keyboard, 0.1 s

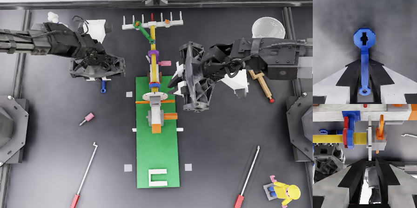R 27 629 227, -58 82 -1, 4 1 -100, 12. L -171 787 313, 0 100 0, 100 0 2, 7. Camera 800, -1 96 29, 100 1 0

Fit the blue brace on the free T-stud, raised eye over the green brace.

L> d1 r2 x7
